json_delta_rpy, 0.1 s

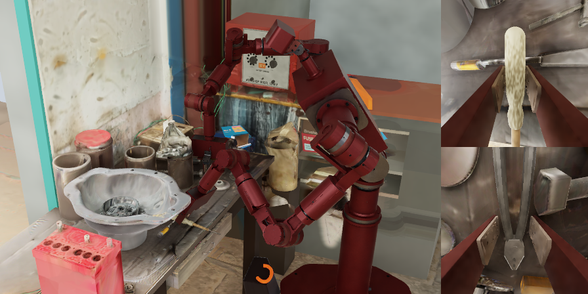R 419 -128 13, -1 0 -100, 97 -26 -1, 34. L 494 224 24, 51 -6 -86, -45 -87 -20, 21. Camera 295 1782 1090, 4 -89 -45, -100 -4 0

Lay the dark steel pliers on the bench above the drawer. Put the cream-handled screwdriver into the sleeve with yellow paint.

{"right": {"rotation": {"roll": 0.1, "pitch": -0.1, "yaw": 0.0}, "grip": 0.00}, "left": {"position": {"x": 0.3, "y": -0.7, "z": 0.1}, "grip": 0.00}}
